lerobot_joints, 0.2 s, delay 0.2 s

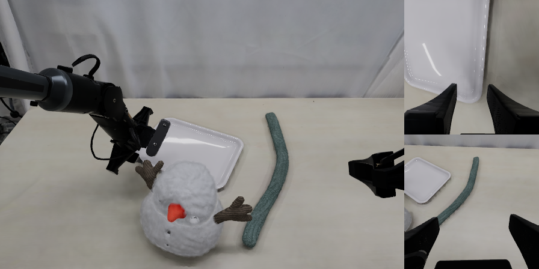R joints -7 48 -31 23 35 -31, 250 -287 226, 72 12 -68, 16 -99 0, 93. L joints -23 120 -77 -4 30 96, 438 125 52, 35 -16 -92, -84 39 -38, 41. Camera 5 -3 494, 75 -3 -66, -1 -100 3
{"right_j1.pos": -7.3, "right_j2.pos": 47.9, "right_j3.pos": -31.0, "right_j4.pos": 23.2, "right_j5.pos": 34.9, "right_j6.pos": -30.6, "right_grip.pos": 93, "left_j1.pos": -22.7, "left_j2.pos": 120.4, "left_j3.pos": -76.8, "left_j4.pos": -3.7, "left_j5.pos": 30.4, "left_j6.pos": 96.2, "left_grip.pos": 41}

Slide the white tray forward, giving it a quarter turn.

{"right_j1.pos": -7.3, "right_j2.pos": 47.9, "right_j3.pos": -31.0, "right_j4.pos": 23.2, "right_j5.pos": 34.9, "right_j6.pos": -30.6, "right_grip.pos": 92, "left_j1.pos": -22.3, "left_j2.pos": 121.7, "left_j3.pos": -75.8, "left_j4.pos": -3.7, "left_j5.pos": 28.3, "left_j6.pos": 96.3, "left_grip.pos": 41}
